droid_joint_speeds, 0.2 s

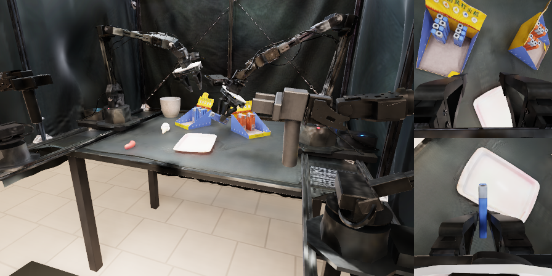R joints 16 -11 39 1 31 -25, -100 -112 127, -15 47 -87, 78 60 19, 11. L joints 7 -6 18 22 57 -84, 109 82 207, 35 -33 -88, -20 -94 27, 46. Camera -979 -378 350, 89 33 -32, 35 -94 0

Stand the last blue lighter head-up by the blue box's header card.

[-0.23, -0.08, -0.03, 0.02, -0.27, 0.36, 1.00, -0.33, 0.06, -0.23, 0.14, 0.11, -0.66, 0.23]
